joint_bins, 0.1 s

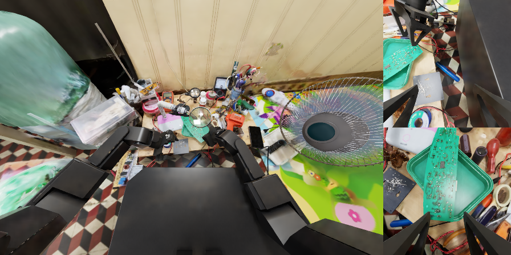R joints -2 8 18 -89 -8 22 51, 495 -65 67, 46 40 -79, 64 -77 -2, 54. L joints 10 -32 -28 94 28 -69 -40, 388 108 134, -5 -70 -71, -100 7 0, 92. Torso joints 327. Base. Camera 217 23 646, 50 0 -87, 0 -100 0

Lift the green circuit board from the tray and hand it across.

128 128 128 128 128 128 128 145 128 128 128 128 128 128 128 234 128 128 128 128
